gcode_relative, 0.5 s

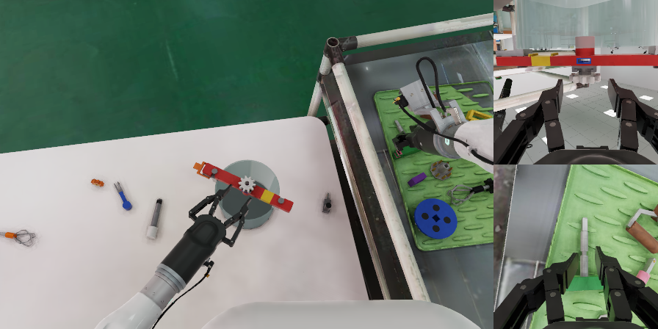R 667 -366 237, 51 -5 -86, 36 -90 26, 20. L 535 20 164, 81 -54 -22, 56 83 1, 50. Camera 235 -3 1037, 40 1 -92, 2 -100 0

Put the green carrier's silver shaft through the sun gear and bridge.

T1 G91 G1 X4.9 Y-1.4 Z-9.5 A0.0 B0.0 C0.0 S20.0
T2 G91 G1 X-0.1 Y0.1 Z-0.3 A0.0 B0.0 C0.0 S51.1
